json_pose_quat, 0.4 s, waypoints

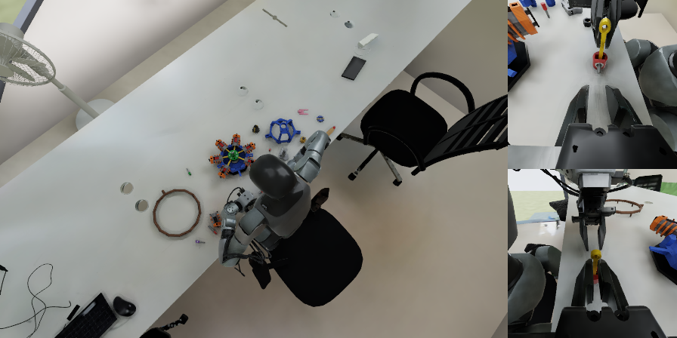R 100 -25 52, 12 94 -33, 99 -13 -1, 5. L 108 40 26, -6 -80 -60, -100 6 1, 24. Camera -76 196 1235, 23 -20 -95, -68 -74 -1
{"right": {"position": [0.100, -0.025, 0.052], "rotation": [0.385, -0.614, -0.534, -0.435], "gripper": 0.005}, "left": {"position": [0.108, 0.040, 0.026], "rotation": [0.328, 0.614, -0.651, 0.303], "gripper": 0.024}}

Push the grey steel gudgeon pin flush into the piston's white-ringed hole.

{"right": {"position": [0.101, -0.025, 0.056], "rotation": [0.384, -0.614, -0.535, -0.435], "gripper": 0.000}, "left": {"rotation": [0.327, 0.614, -0.653, 0.301]}}
